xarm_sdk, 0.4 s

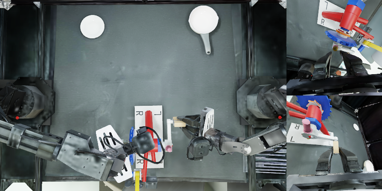R -70 -122 142, 27 77 -58, 90 1 43, 16. L -147 91 187, 0 1 -100, -91 -41 0, 28. Camera -21 -3 832, 6 1 -100, 0 -100 -1
right.set_servo_cartesian([-69.7, -121.7, 142.0, 143.5, -43.7, 117.5])
right.set_gripper_position(220)
left.set_servo_cartesian([-146.7, 91.5, 186.7, -179.8, 0.8, -66.1])
left.set_gripper_position(387)

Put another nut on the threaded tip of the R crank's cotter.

right.set_servo_cartesian([-69.9, -121.7, 142.0, 143.5, -43.7, 117.6])
right.set_gripper_position(204)
left.set_servo_cartesian([-143.3, 82.4, 181.9, -180.3, -0.3, -7.0])
left.set_gripper_position(386)
